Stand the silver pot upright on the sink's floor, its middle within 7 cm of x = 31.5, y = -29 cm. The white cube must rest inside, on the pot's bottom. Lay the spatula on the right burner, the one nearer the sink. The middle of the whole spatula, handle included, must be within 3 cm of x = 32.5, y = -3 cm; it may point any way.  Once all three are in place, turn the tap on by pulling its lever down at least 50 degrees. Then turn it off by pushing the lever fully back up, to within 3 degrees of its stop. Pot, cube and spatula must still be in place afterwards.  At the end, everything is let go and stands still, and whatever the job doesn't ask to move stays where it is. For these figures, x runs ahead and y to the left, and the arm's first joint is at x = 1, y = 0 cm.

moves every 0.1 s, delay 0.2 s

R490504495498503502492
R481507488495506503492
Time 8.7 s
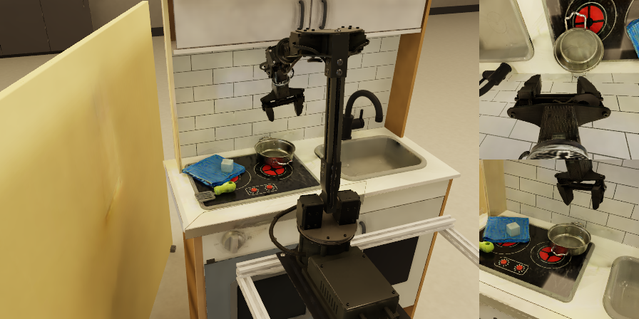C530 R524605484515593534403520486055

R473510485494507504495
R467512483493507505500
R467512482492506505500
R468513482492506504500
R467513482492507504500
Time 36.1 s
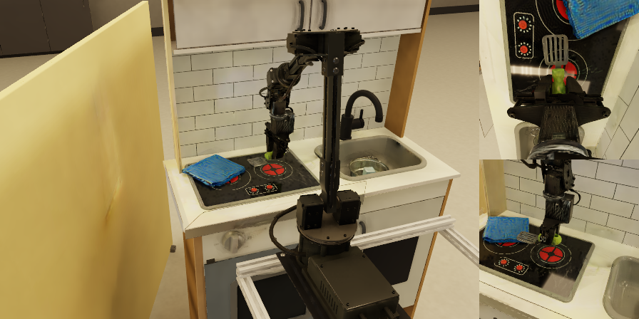C530 R520623468499600502458498591023

R511514510
R509512506
R505511503
R503511501
R502511500
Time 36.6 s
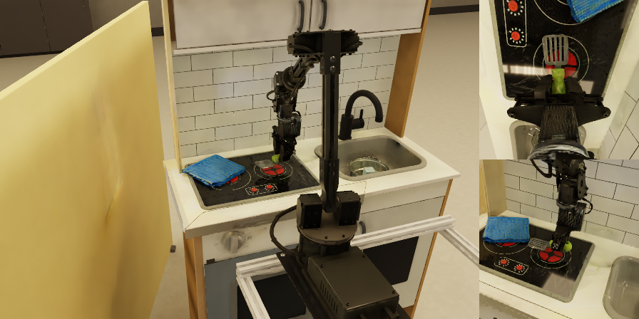C530 R523627470499600499458500591023

R502512500
R502512499
R502512498
R502509498
R502506498499500500515
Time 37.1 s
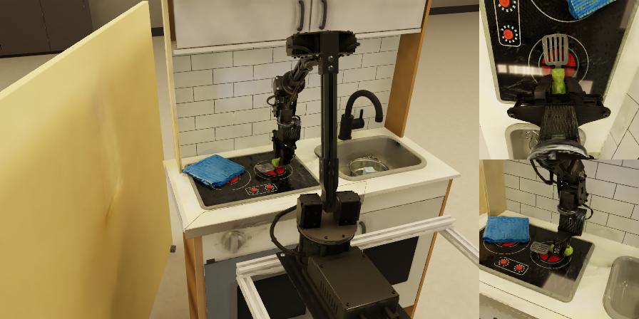C530 R523631472499600500458499591023

R501505498499500500515
R501505499500500500512
R501505499
R501505498
R501504497
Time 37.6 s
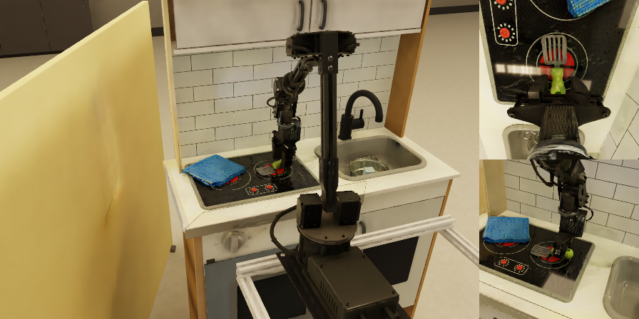C530 R523631472499600501458498591036

R501503498
hold
hold
hold
hold
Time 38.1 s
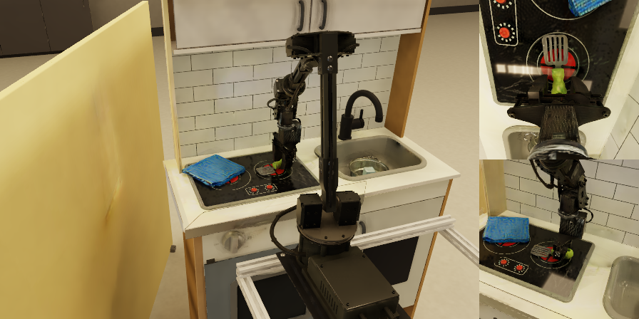C530 R523632472499600500458499591036

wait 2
R501488500
R501476500
R514475503503500502494
R527476507508499505494
R532479507508501505500
R534482506508502505500
R535485505507501506500
R538487505507502506500
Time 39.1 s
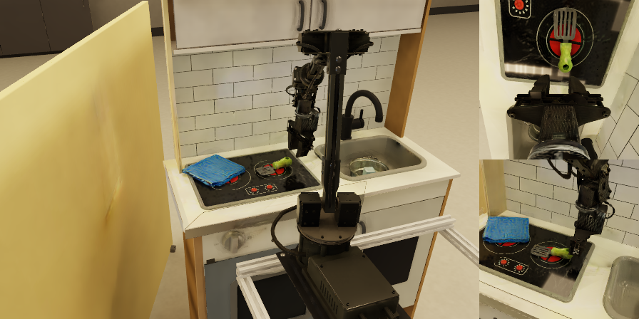C530 R535623473494600507453491588031

R526490504505503503500
R525490504506503503500
R530487506508500505500
R536485507509501506500
R527488506506503503500
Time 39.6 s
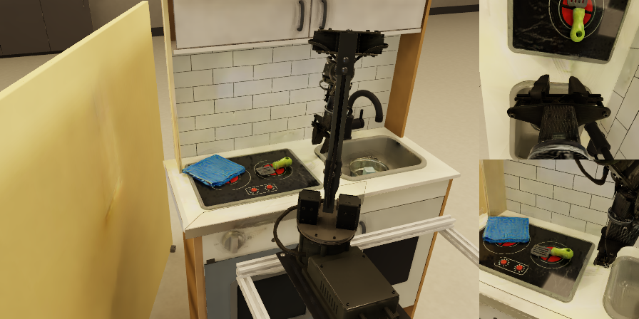C530 R549620474485598515452479585031

R526492506505502503500
R530492510507499505500
R536492511507501506500
R526496505504503504500
R525498507504502504500
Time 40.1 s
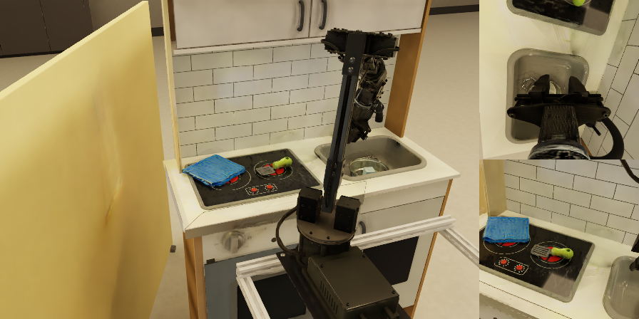C530 R564616478478594526453466581031

R530496512507499505500
R536497513507500506500
R526498507504501504500
R525498508505501504500
R529497512507499505500
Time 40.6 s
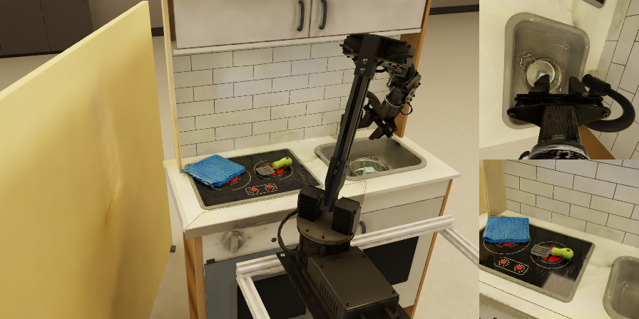C530 R578615481472590534455457578031

R536498513507499506500
R525499506504501504500
R521499513506501504500
R523495523509498506500
R524497524509498506500
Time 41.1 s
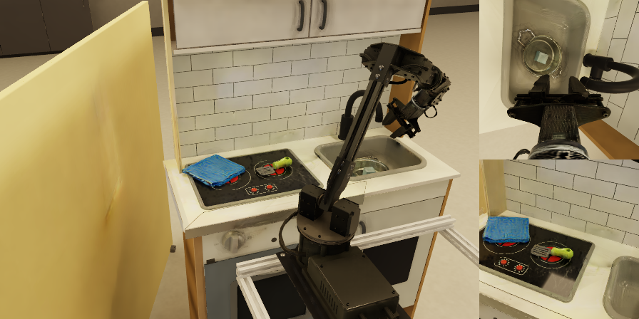C530 R590614486465584542457446573031

R509501527507499506500
R494500531506499506500
R484498536506498506500
R486498524504498504500
R482498522504498503500
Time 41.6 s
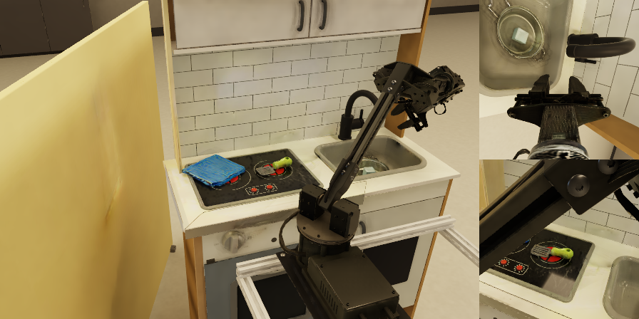C530 R594614501456574552461433563031

R481496524504499504500
R483495523504499503500
R482496521504498503500
R485497516503498503500
R488496512502499502500
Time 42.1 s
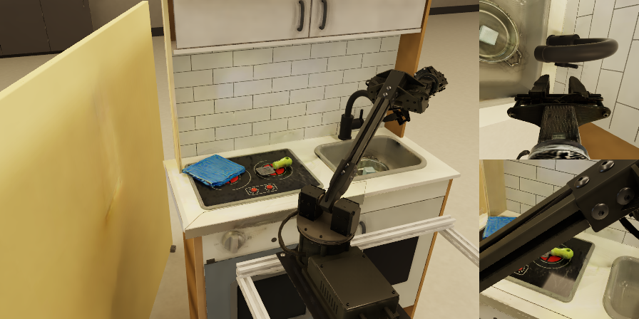C530 R588614509452569554463428559031

R488496510502499502500
R489495509502499502500
R490495509
R490496508502500502500
R490495508502500503500
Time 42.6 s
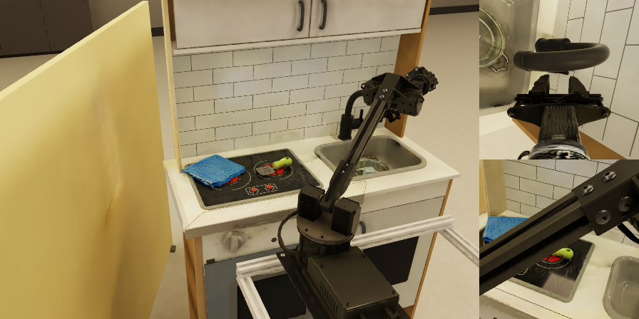C530 R584614513449566555464426556031

R490495508
R492496506
R494496504
R496495503
R497495503
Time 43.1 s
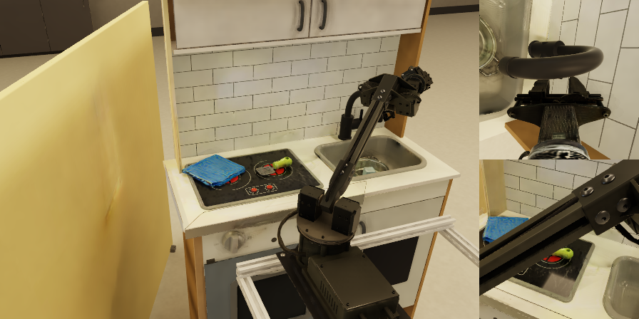C530 R582614514448565555465425556031

R497495503
R497495502
R496497502
R497498501
R498499501
hold
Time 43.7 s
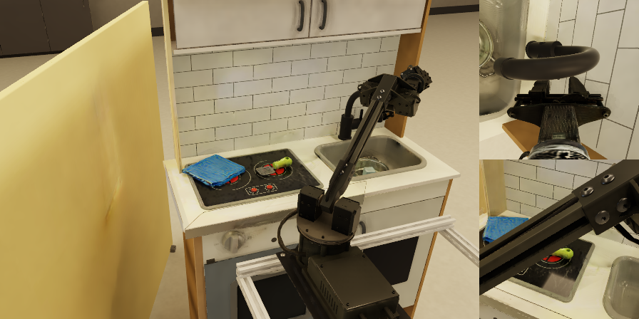C530 R581613515448565556465424555031

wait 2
R496504503
R493509505
R493516503500499500491
R495521501500499500491
R503522491499499500495
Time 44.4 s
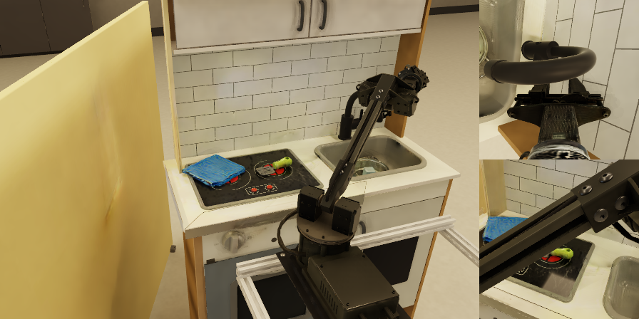C530 R579613517448564557465423554027

R507519485
R510512485
R510511484
R510512485
R509513487
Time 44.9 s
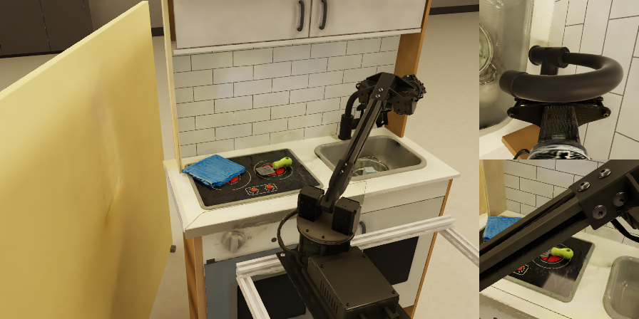C530 R579618514446562557464422552023

R509514488
R509515488
R509516488497502500500
R509517487497502500500
R509513489
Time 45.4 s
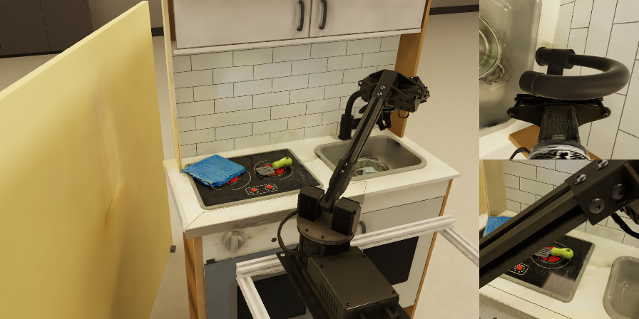C530 R580621511446562556465422553023

R507508493
R506506495
R506506495
R505506495
R505506495
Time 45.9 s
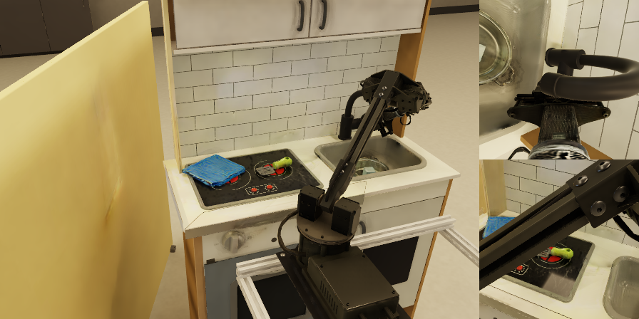C530 R581622510446563556465423553023

R505505495
R505504496
R503503498
hold
hold
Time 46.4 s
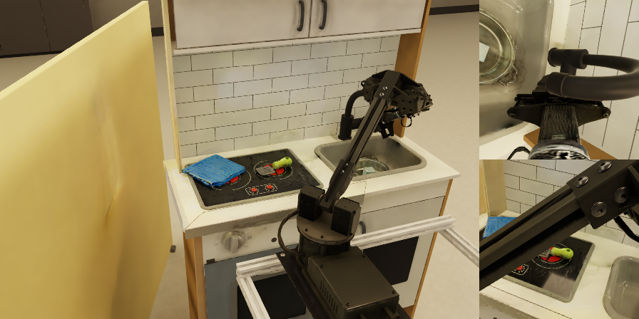C530 R582623509446563556466423554023

hold
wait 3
R492495503
R485489506
R484484508
R484483510
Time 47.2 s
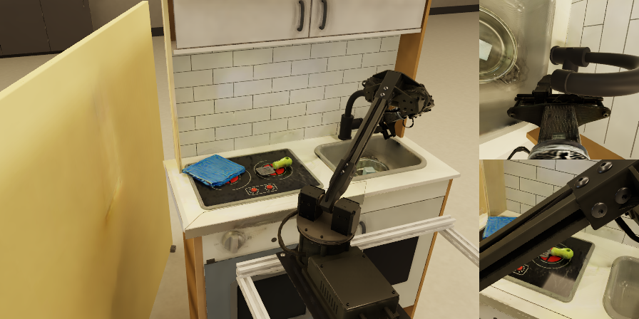C530 R582624509448564557466423555023

R484479514
R487478515
R489481516
R489484516503498500500
R488487515503498500500
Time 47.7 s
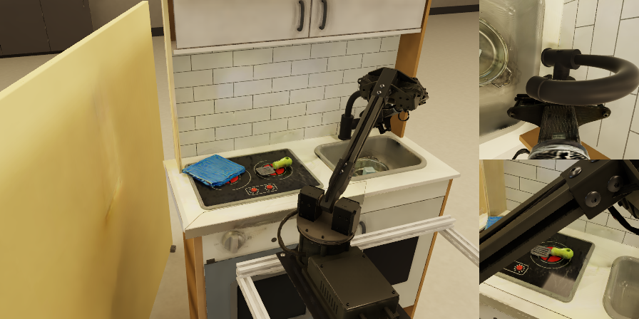C530 R580619513450565557467425557023

R488491514
R487491514
R485491514
R485492514
R485493511501497501500
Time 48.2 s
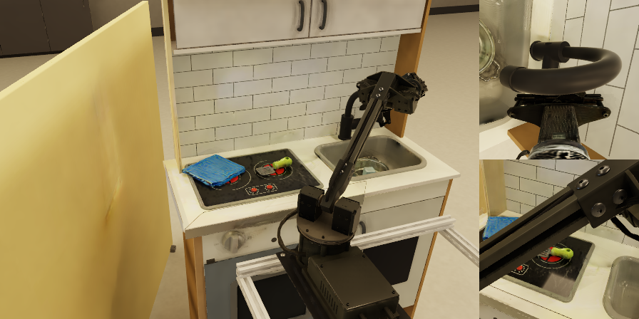C530 R581618516451565558467424556023

R485493508501497501500
R486493507
R486494507
R486494507
R486493506
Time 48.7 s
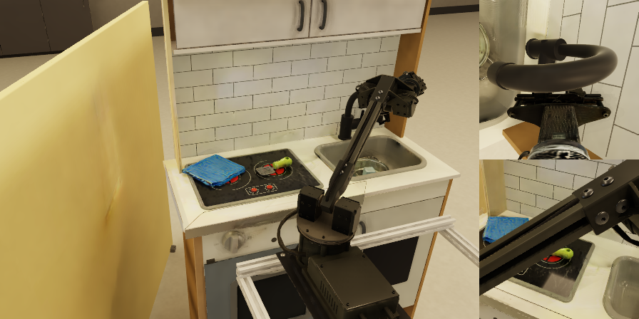C530 R581617517451565558466424556023

R488494505
R490495504
R492497503
R492498503
R494498502
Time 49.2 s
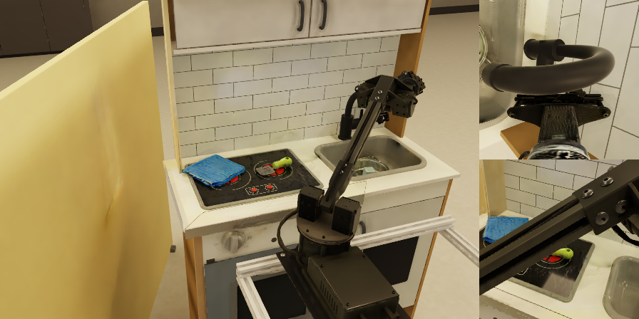C530 R580616517450565557466425556023

R495498502
R495499502
R500493496
R505487491
R512479486
R523470484
R535466479502503499522
R546465475502505499522
R542478480501506498512
R537494485501508498500
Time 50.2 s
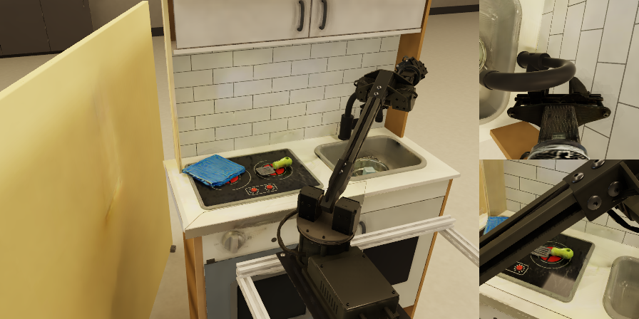C530 R578603513443564552463424553043

R527502489500507499500
R523503490499506499500
R521503490499505499500
R522502491500505499500
R516501493500504500500
R512502494
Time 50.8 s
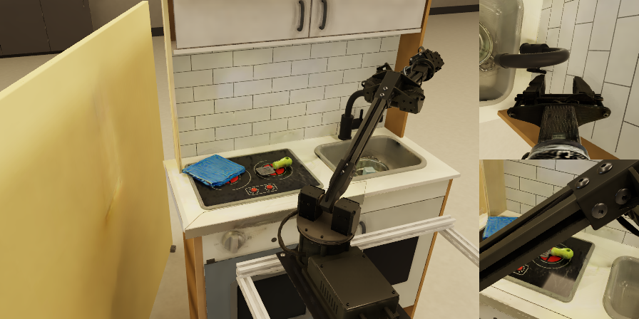C530 R584601511446563555464423553044

R506501497
R502500499
hold
hold
hold
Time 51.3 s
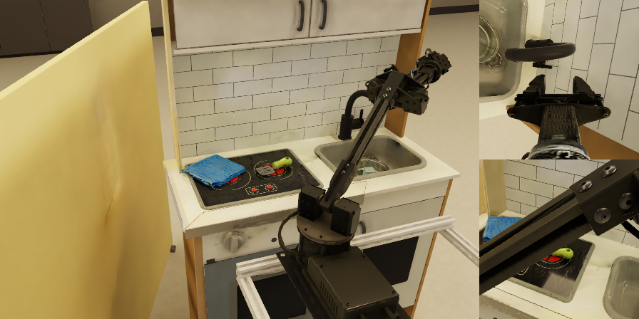C530 R587601509447564556466423554044

hold
hold
hold
hold
hold
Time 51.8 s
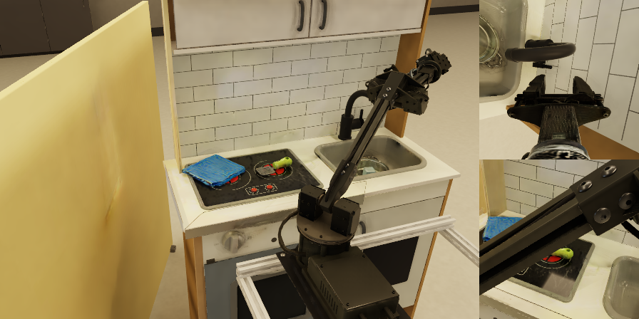C530 R587601509447564556466423554044

hold
hold
hold
hold
hold
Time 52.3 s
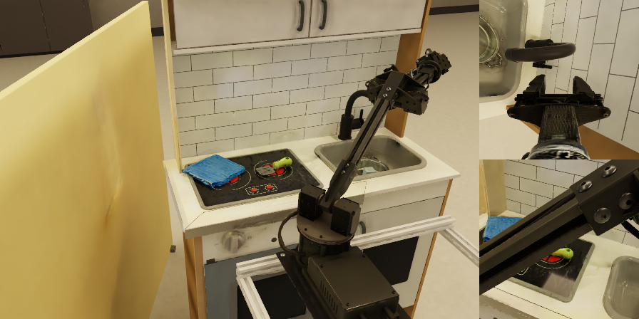C530 R587601509447564556466423554044

done
